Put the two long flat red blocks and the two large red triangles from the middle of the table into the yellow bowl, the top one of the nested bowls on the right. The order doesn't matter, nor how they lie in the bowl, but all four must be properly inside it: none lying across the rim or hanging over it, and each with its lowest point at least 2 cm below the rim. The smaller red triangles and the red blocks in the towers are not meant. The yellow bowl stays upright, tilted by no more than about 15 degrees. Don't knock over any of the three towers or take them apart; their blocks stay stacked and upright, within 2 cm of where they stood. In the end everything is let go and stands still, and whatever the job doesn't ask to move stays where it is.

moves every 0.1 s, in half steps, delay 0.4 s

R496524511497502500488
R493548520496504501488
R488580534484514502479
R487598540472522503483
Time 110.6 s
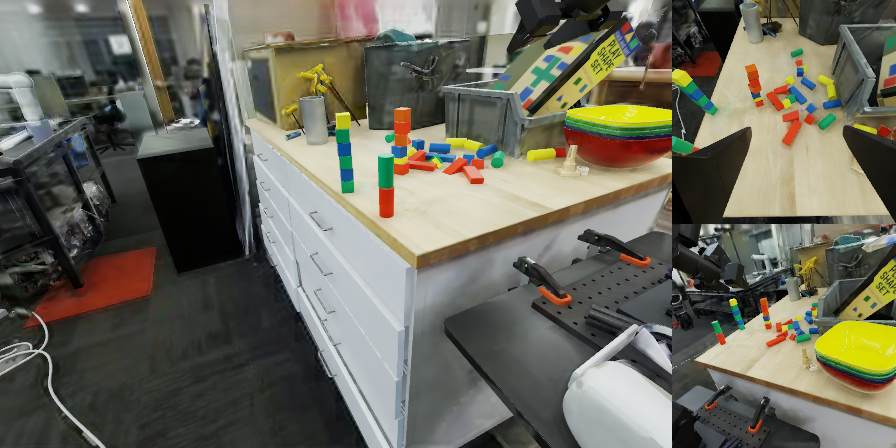C528 R584504412469561572593504537081

R486610541464532502479
R487614540463540501500
R486616538463544498494
R486614538466544495506
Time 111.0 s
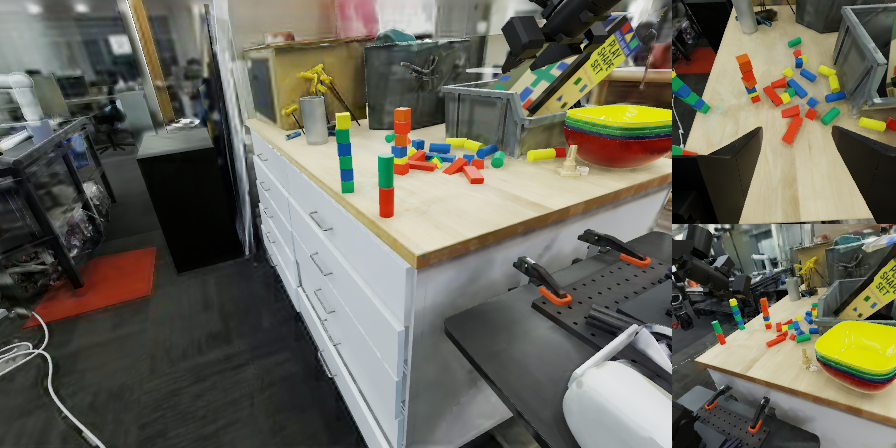C528 R582517418475568568596507528045

R487606542472538493500
R486600548478534494500
R489574548489522496500
R490552543495512496500
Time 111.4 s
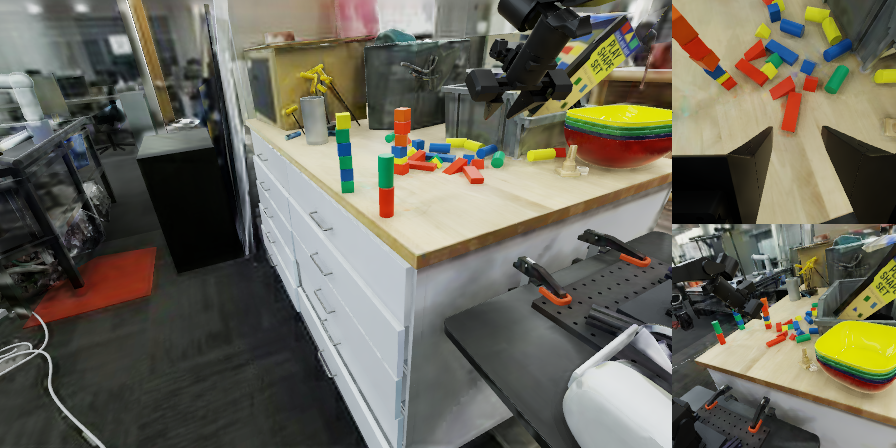C528 R579542427496585552600508494045

R494522525
R497506510
hold
hold
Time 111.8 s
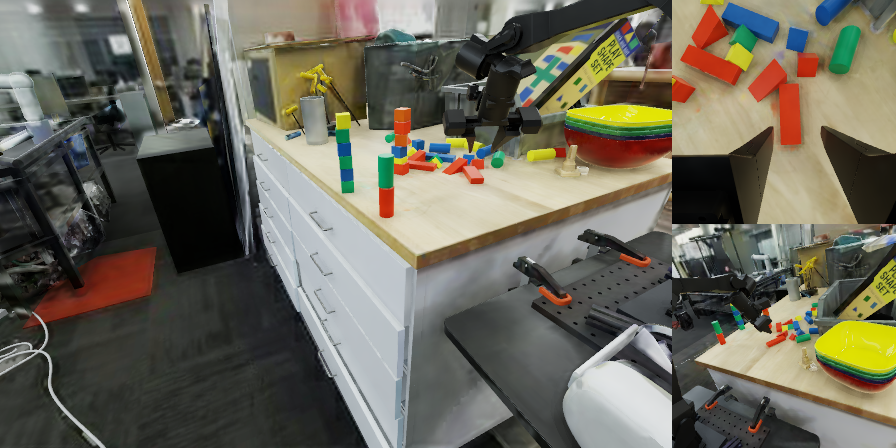C528 R577556435506589545598503481044

hold
R500520507
R501540512498496501500
R502552513
R502550513
R503536510
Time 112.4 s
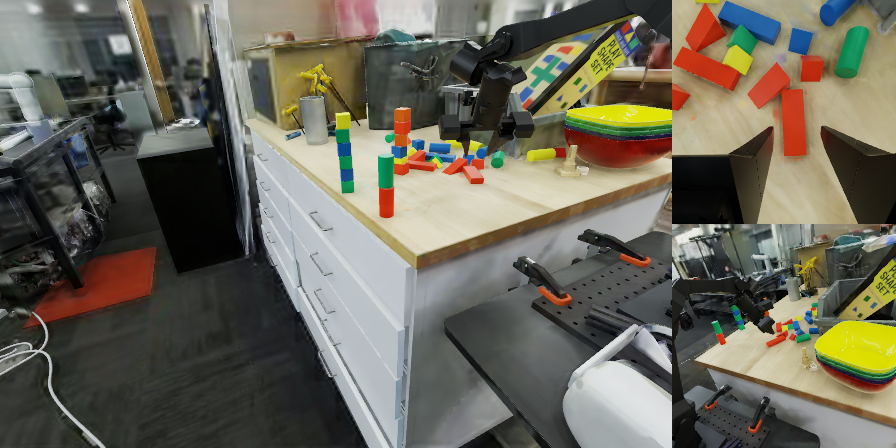C528 R576557437506589545598503480044

R500526507
R501514504
R500510503
R500508500500500500460
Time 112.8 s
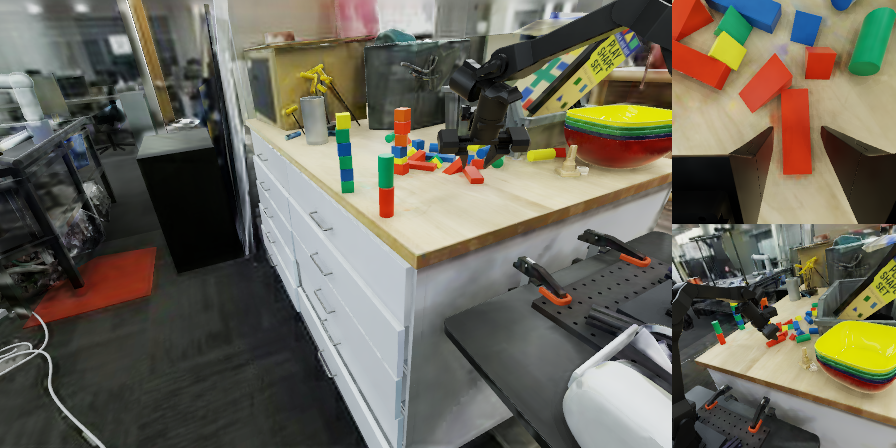C528 R577567439505590544598503481044

R500506500500500500460
R500502500500500500470
R500500500500500500475
R500500500499500498475
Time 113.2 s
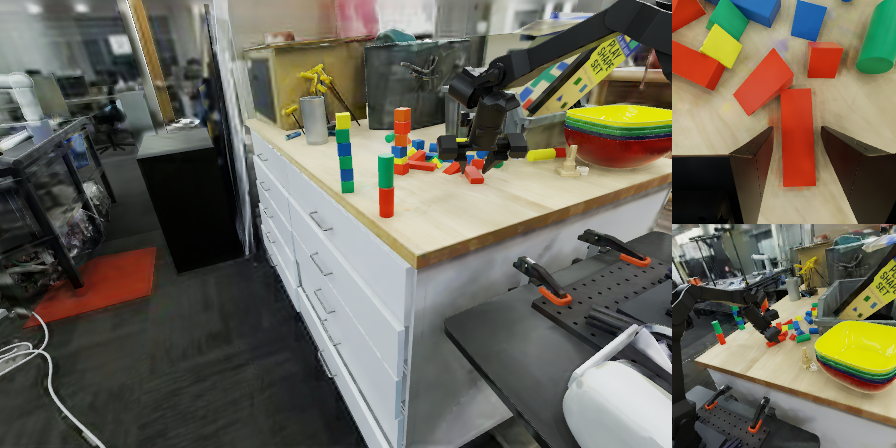C528 R577569440505590544598503481027

R500500500500500500475
hold
hold
hold
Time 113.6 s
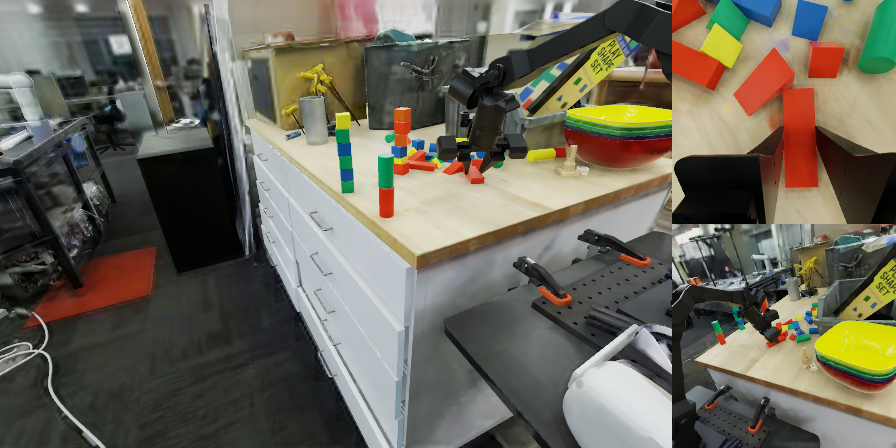C528 R577569440505590544598503481025

hold
R499476498
R499454496499498498490
R515420496499496498490
